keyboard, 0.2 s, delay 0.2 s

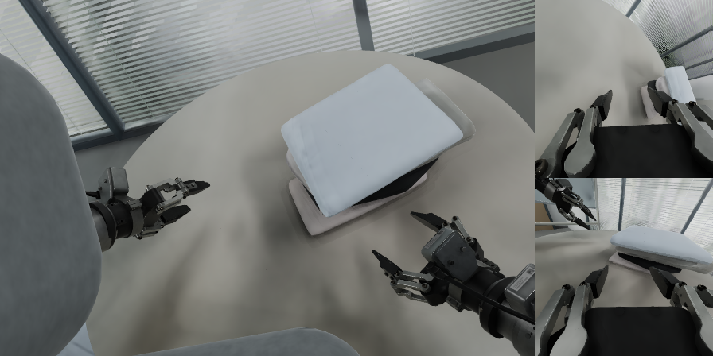R -7 641 407, -56 28 78, 78 -13 61, 74. L -305 640 531, 47 63 62, 75 -66 9, 61. Camera 733, -22 74 63, 96 28 0

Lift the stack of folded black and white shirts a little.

R> a13 f4 x18 L> d17 f3 s2 k2 q1 l2 x6
